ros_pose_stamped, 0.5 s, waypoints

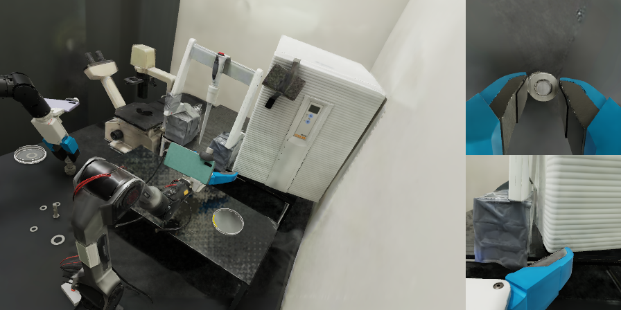R 517 -300 213, 100 -5 -6, -5 -100 1, 157. L 325 194 76, 37 -3 -93, 30 -94 15, 31. Camera -242 -525 782, 82 19 -54, 38 -88 27
right_pose: {position: {x: 0.5174, y: -0.3001, z: 0.2132}, orientation: {x: 0.728, y: -0.014, z: 0.685, w: 0.021}}
right_gripper: {position: 0.1566}
left_pose: {position: {x: 0.3248, y: 0.1938, z: 0.0761}, orientation: {x: 0.968, y: 0.164, z: 0.185, w: 0.047}}
left_gripper: {position: 0.0313}

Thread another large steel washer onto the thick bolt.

left_pose: {position: {x: 0.3221, y: 0.1942, z: 0.0703}, orientation: {x: 0.971, y: 0.165, z: 0.166, w: 0.042}}
left_gripper: {position: 0.0201}
